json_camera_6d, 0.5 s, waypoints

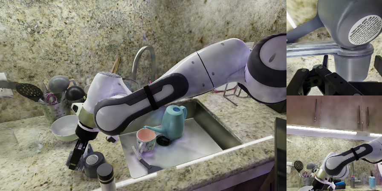R -245 233 641, -42 87 26, 7 31 -95, 78. Camera 592, 0 -85 -53
{"arm": {"position": [-0.245, 0.233, 0.641], "rotation": [0.907, 0.375, 0.190, 0.069, 0.314, -0.947], "gripper": 0.078}}

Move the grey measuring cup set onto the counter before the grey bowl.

{"arm": {"position": [-0.239, 0.207, 0.628], "rotation": [0.907, 0.376, 0.189, 0.067, 0.313, -0.947], "gripper": 0.087}}
